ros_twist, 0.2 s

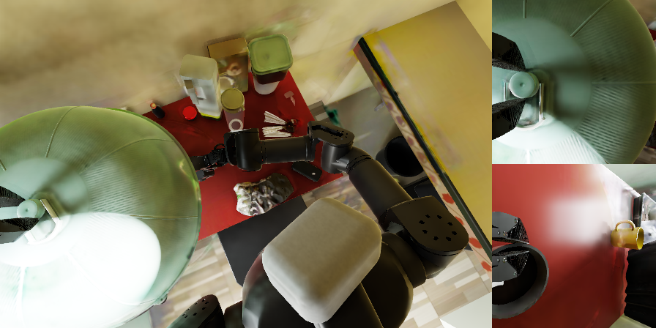R 417 263 58, 9 80 -59, 100 -5 7, 9. L 354 420 547, 1 -3 -100, -95 -31 0, 37. Camera 207 68 958, 18 -8 -98, -40 -92 0

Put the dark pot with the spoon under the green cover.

right_twist: {linear: {x: 0.000, y: 0.001, z: -0.001}, angular: {x: -0.02, y: 0.01, z: 0.00}}
right_gripper: {position: 0.022}
left_twist: {linear: {x: 0.000, y: 0.000, z: 0.000}, angular: {x: 0.00, y: 0.00, z: 0.00}}
left_gripper: {position: 0.000}
